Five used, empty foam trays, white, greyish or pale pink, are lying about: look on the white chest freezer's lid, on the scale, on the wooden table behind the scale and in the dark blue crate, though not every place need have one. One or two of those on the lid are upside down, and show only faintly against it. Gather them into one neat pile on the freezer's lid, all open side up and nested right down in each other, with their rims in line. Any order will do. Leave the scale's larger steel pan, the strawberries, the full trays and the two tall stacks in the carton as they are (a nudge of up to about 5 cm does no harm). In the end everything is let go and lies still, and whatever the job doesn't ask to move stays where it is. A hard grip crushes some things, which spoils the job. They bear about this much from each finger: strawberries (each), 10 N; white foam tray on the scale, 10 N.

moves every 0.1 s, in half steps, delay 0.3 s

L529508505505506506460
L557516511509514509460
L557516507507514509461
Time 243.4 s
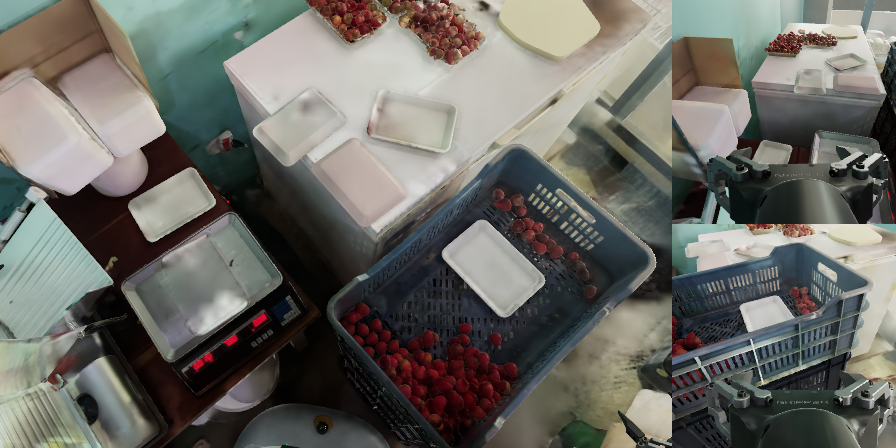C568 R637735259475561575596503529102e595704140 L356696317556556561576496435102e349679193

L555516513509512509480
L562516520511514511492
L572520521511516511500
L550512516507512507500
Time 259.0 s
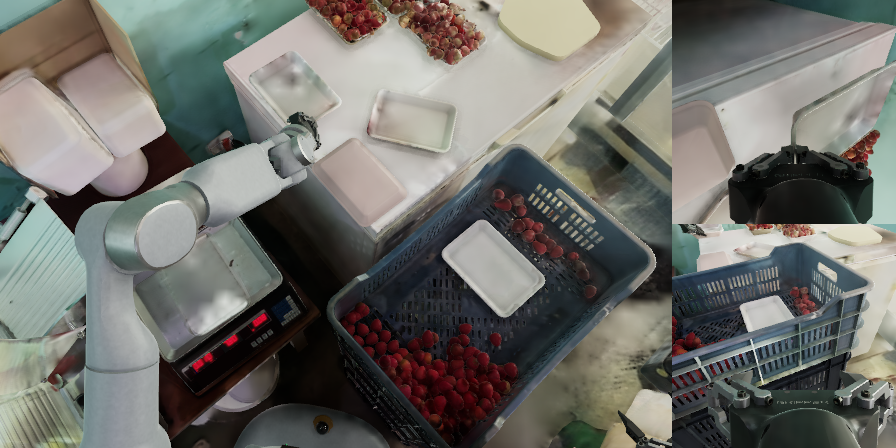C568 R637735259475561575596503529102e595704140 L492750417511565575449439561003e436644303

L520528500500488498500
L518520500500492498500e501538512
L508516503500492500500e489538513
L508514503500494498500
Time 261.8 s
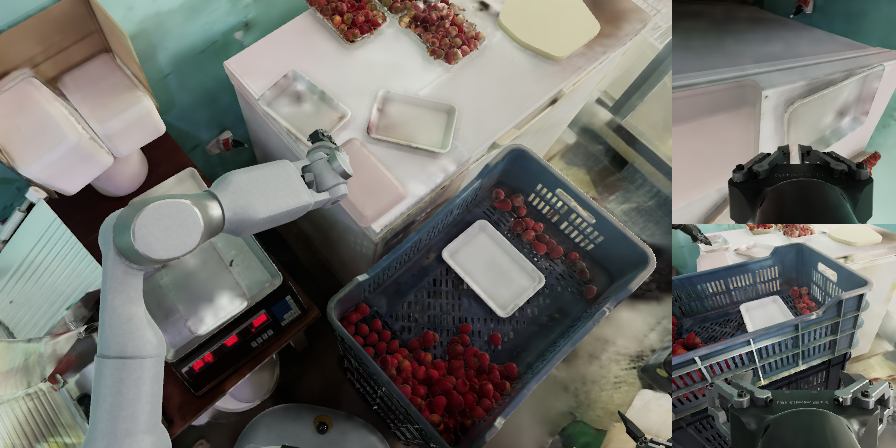C568 R637735259475561575596503529102e595704140 L499755411499566575436442550013e434657309

L526492498493474470500
L524492500493474470500
L526496498491474471500
L526494500493474470500e493534507
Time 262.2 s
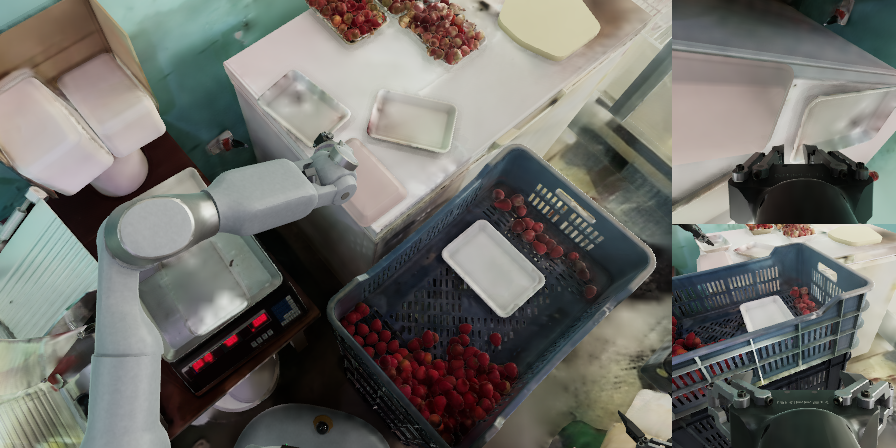C568 R637735259475561575596503529102e595704140 L503753408500571570418460541023e431660309

L524494500493474470500e493538507
L524500498491474469500
L524496502493474470500
L524496500493474470500
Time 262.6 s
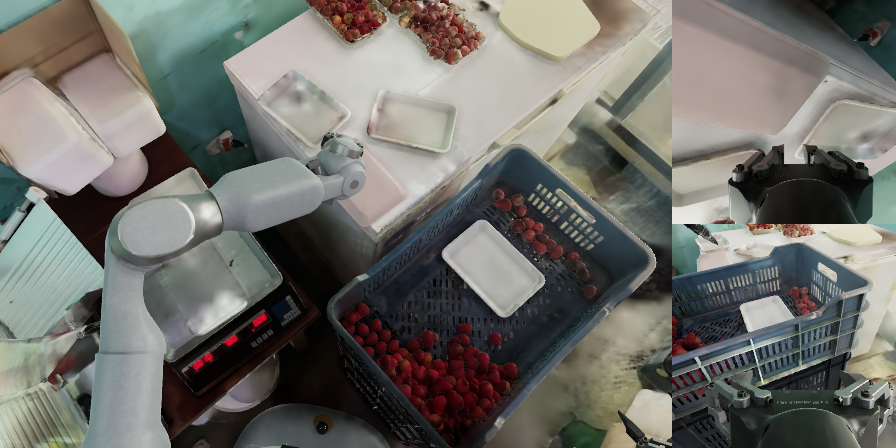C568 R637735259475561575596503529102e595704140 L508753407503575566406480527023e431665311

L526498498491474471500
L524498498491474471500
L524496500493472472500
L524498500493472472500
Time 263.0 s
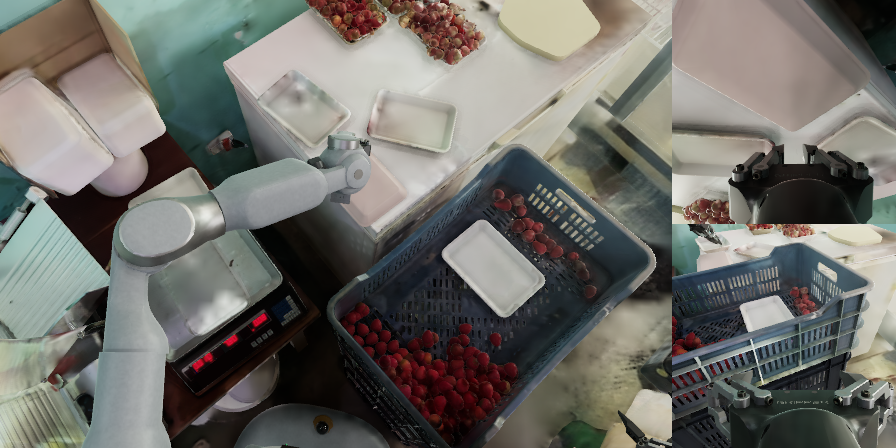C568 R637735259475561575596503529102e595704140 L512753406508577563400502509023e431671311

L528498497491474471500
L524498498491474471500
L522498500493472472500
L524502498493472472500
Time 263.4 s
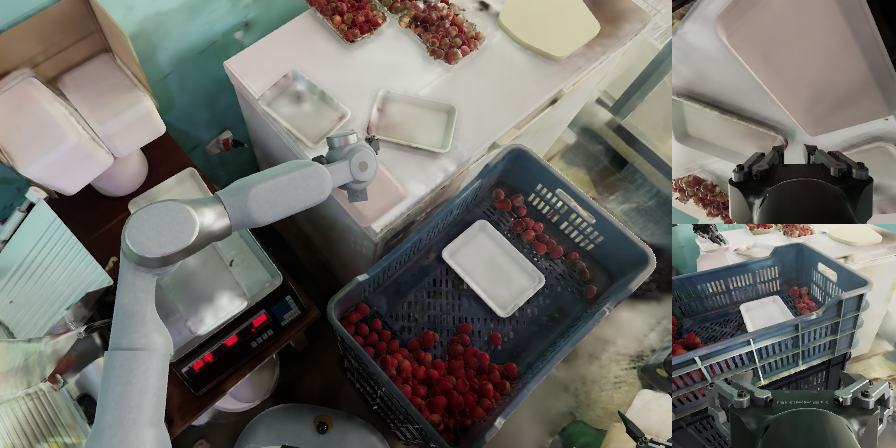C568 R637735259475561575596503529102e595704140 L517753405512579560403523489023e432675312

L526504496491474471500
L526504498491474471500e508508499
L524502500493474472500e510504499
L522500500496474474500
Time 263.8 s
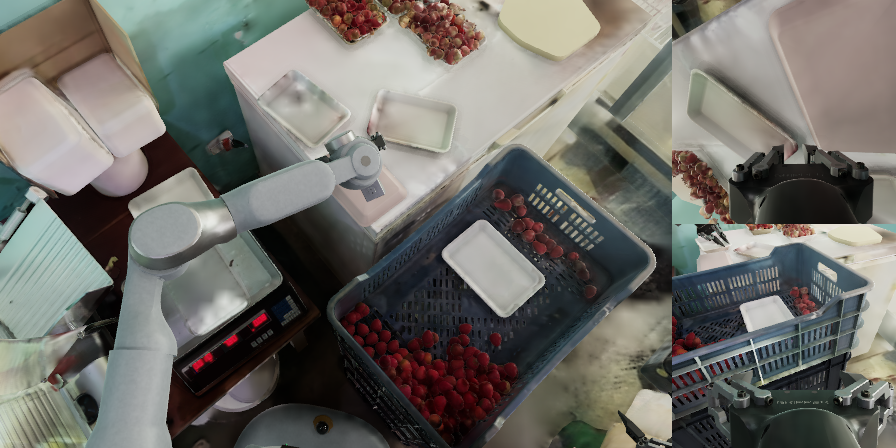C568 R637735259475561575596503529102e595704140 L522754404517579558414541470023e433679312

L524500500493472470500
L526506496493474470500
L526504498493474470500
L526506498491474473500e510512499
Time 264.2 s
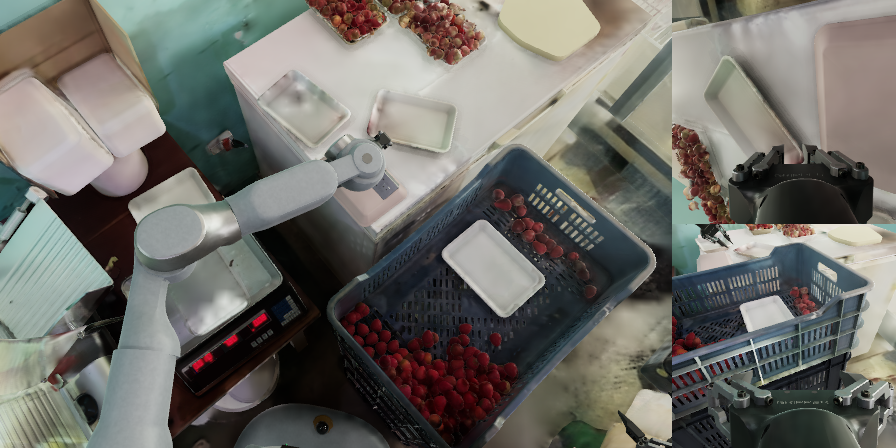C568 R637735259475561575596503529102e595704140 L527755403522578558432555452023e435682312

L516502499497484484500e510494499
L509498505499486488500
L511498505496484482500
L514502501496484482500
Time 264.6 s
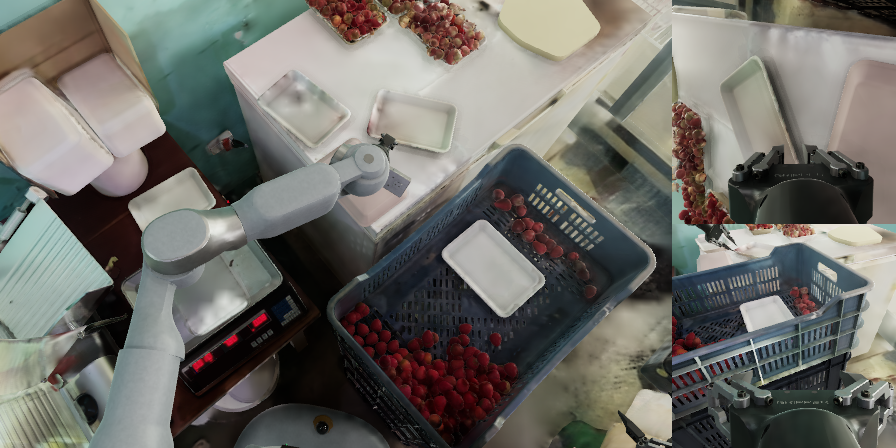C568 R637735259475561575596503529102e595704140 L532757401527577558453563439023e436687312

L508504499497490490500e506494499
L508502501497490490500e508488501
L505498510499488490500
L507502507499486488500
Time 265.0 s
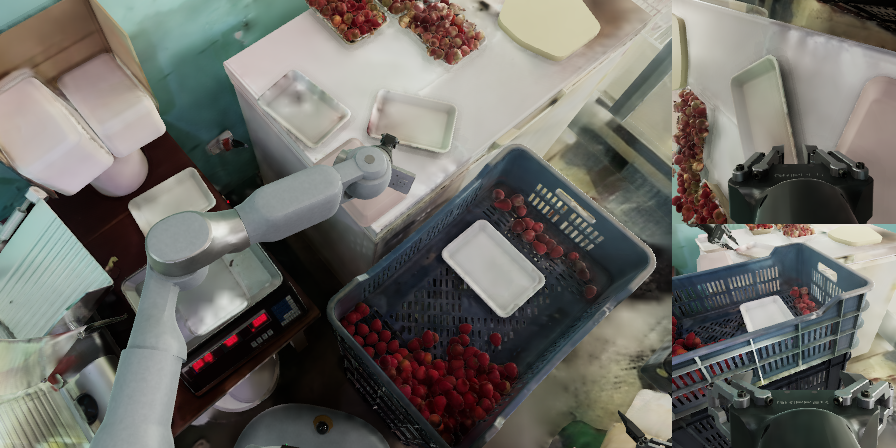C568 R637735259475561575596503529102e595704140 L535757401529575559466566433023e437689311

L508506503497486486500
L506506501497492490500e504492500
Le502482502
L495494507
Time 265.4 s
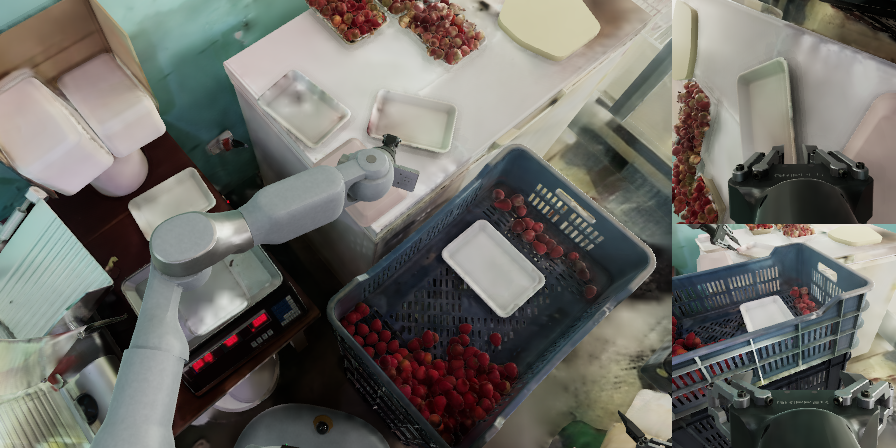C568 R637735259475561575596503529102e595704140 L537758402531573561477568430023e438689311

L498494504
L498496502
hold
hold
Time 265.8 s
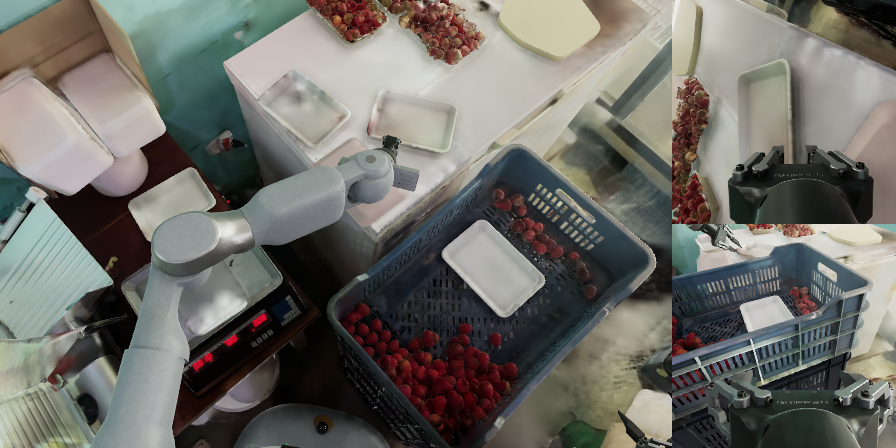C568 R637735259475561575596503529102e595704140 L537759402531573561481567429023e439689311

hold
hold
hold
L499516512502496500500
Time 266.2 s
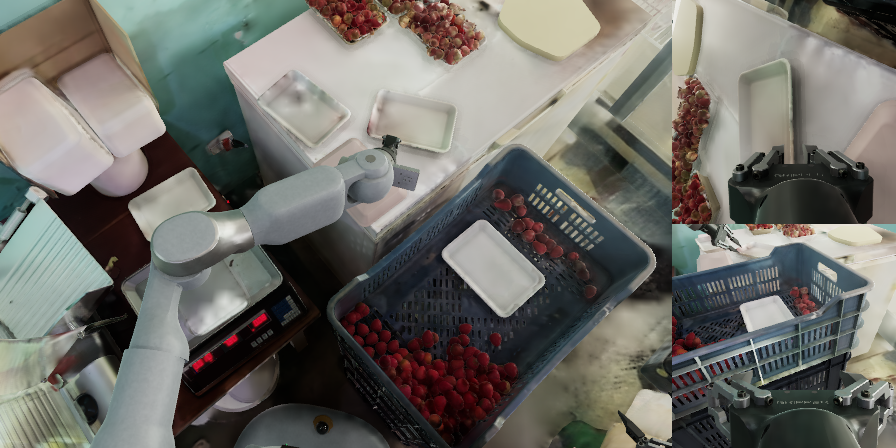C568 R637735259475561575596503529102e595704140 L537759402531573561481567429023e439689311

L500530524502494502500
L505542528
L507534531e542498494
L503526528500498500490e534490495
L498516524502498502490
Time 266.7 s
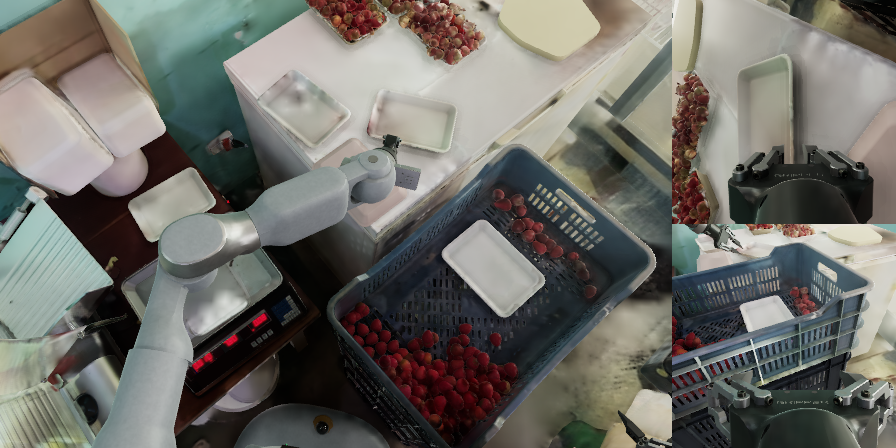C568 R637735259475561575596503529102e595704140 L538762404530573562482568429023e442690311

L499506516502500500484
L500504504500500500489
L498506500498500500495
L498504500
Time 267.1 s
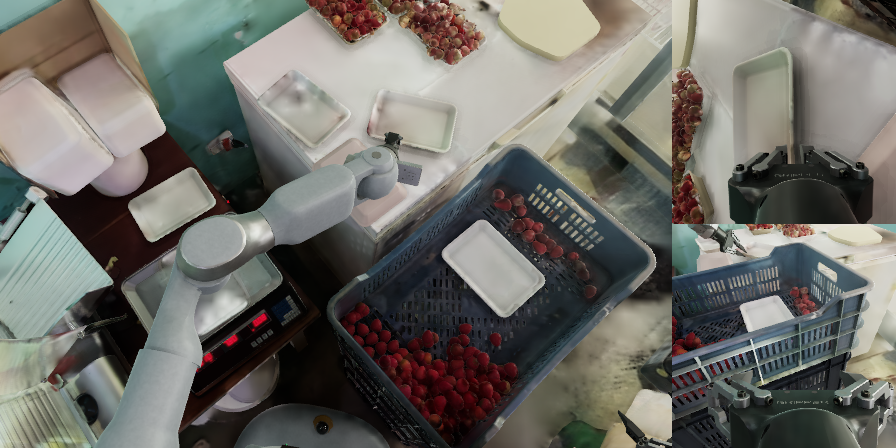C568 R637735259475561575596503529102e595704140 L539766409529572562482568429013e448690310

hold
L502504498
L484480503
L465458509
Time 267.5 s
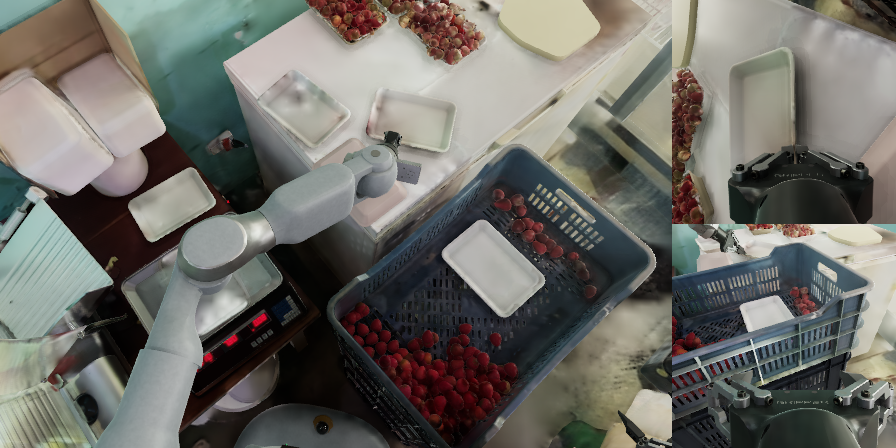C568 R637735259475561575596503529102e595704140 L539766409530573562482568429003e448690310

L471460513
L492484503e494480503
L507502493e504488500
L502496502
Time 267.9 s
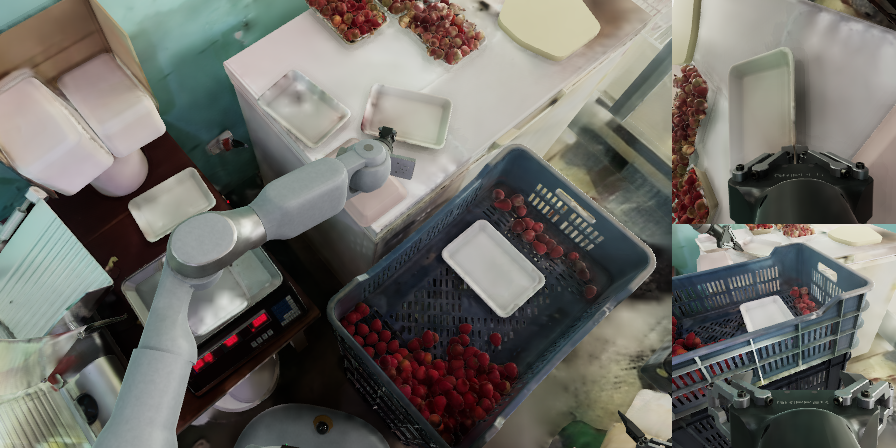C568 R637735259475561575596503529102e595704140 L534762411529573562482568429003e445687311

L500494504
L500496502
hold
hold
